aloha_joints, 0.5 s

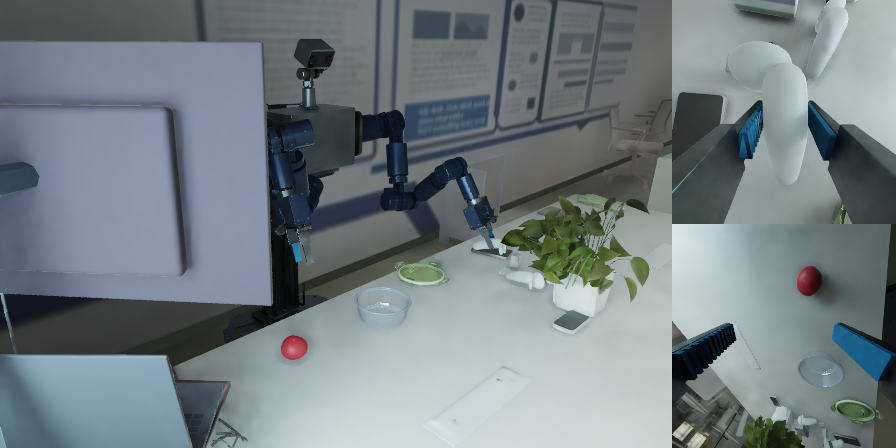R joints 166 -123 109 98 -57 -136 -100, 506 -407 272, 36 -2 -93, -87 36 -35, 92. L joints -108 -103 106 -109 23 104 -23, 587 413 102, 46 13 -88, 27 -96 0, 36. Torso joints 556. Base. Camera 1389 -1149 783, -67 65 -34, 70 72 0
[-1.884, -1.794, 1.846, -1.902, 0.396, 1.812, -0.394, 0.39, 2.895, -2.153, 1.908, 1.707, -0.996, -2.368, -1.754, 1.00, 0.556, 0.000, 0.000, 0.000]

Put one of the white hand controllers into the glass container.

[-1.905, -1.803, 1.882, -1.940, 0.349, 1.856, -0.332, 0.23, 2.895, -2.153, 1.908, 1.707, -0.996, -2.368, -1.754, 1.00, 0.556, 0.000, 0.000, 0.000]
